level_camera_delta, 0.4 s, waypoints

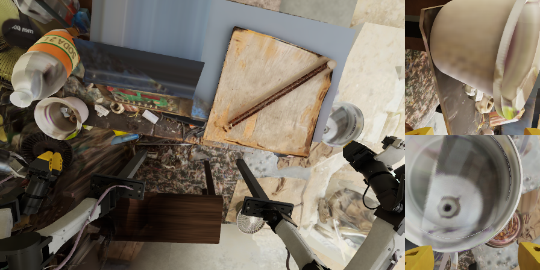R 506 636 -195, 20 92 35, 86 0 -50, 48. L -487 748 -239, 31 40 86, 14 -92 38, 49. Camera 907, 4 97 -22, 100 -4 0

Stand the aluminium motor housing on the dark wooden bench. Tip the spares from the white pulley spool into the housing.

R506502500500504500499 L497497501505497501499
